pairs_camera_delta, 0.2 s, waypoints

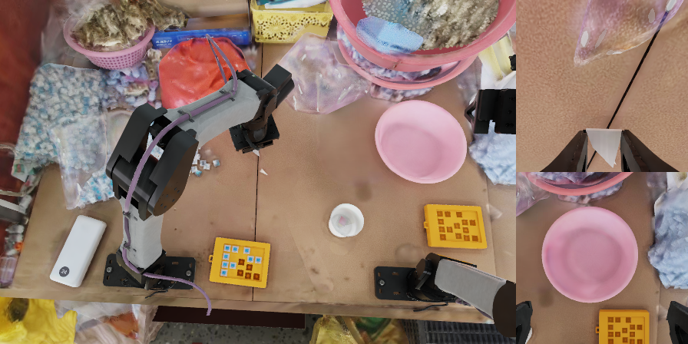R 411 -100 605, 2 -15 99, 100 4 -2, 90. L -11 -63 861, -1 32 95, 95 -30 11, 20. Camera 842, 0 -32 -95

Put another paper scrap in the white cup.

R: position x=+0 y=+0 z=+0 rotation rx=+0.0 ry=+0.0 rz=-0.1 | L: position x=-5 y=-10 z=-48 rotation rx=-0.4 ry=+0.2 rz=-0.1 grip=-4
